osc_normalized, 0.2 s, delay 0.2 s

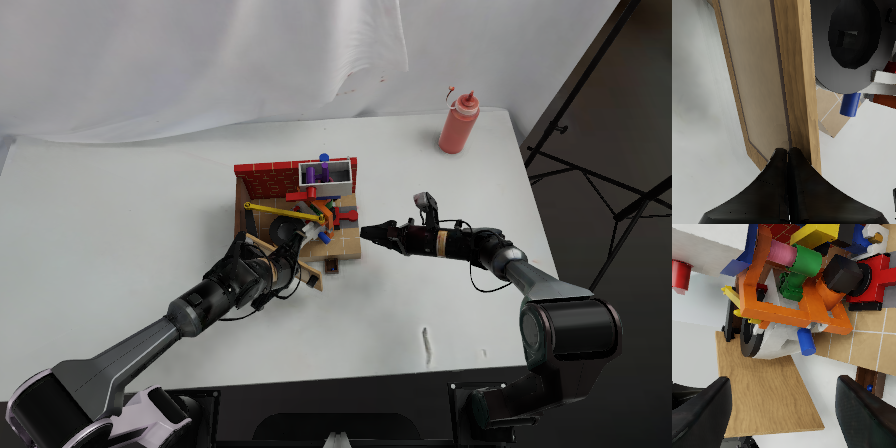R 326 -89 172, 29 88 -37, 19 -43 -88, 60. L 263 75 164, 39 -30 -87, 68 -54 49, 0. Camera -7 -10 940, 42 0 -91, -3 -100 -1

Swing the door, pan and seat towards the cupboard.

[0.000, 0.000, 0.000, 0.000, 0.000, 0.000, -0.21, 0.093, -0.034, 0.000, 0.000, 0.000, 0.000, 1.00]
